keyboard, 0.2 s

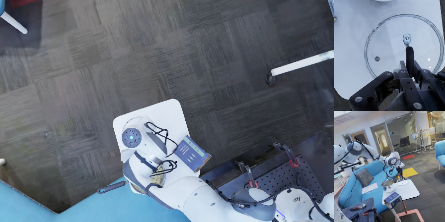R -128 1267 -32, -3 100 1, -100 -3 3, 13. Camera 1391, 0 100 6, 100 0 0

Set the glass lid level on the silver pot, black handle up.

> d2 r30 s23 x13
